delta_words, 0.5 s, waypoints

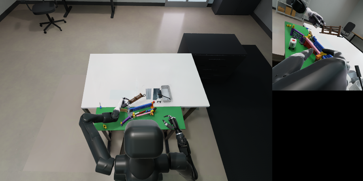R 237 1072 437, -89 14 44, 35 -43 84, 21, tips 2 92 166, 2 133 185, -10 96 122, -27 101 119, -48 106 117. L -51 1089 614, 90 26 34, -37 6 93, 11, tips -4 107 162, -3 141 170, 7 110 114, 24 113 115, 42 111 114. Camera 1249, 1 83 56, 100 -1 0

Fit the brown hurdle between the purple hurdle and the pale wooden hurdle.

R left 100 up 9 away 13 tipnear 6 ccw 11 tipleft 26 open 5t500501500i500500500 L right 32 up 24 near 76 tipaway 8 cw 22 tipright 17 close 11t500500500
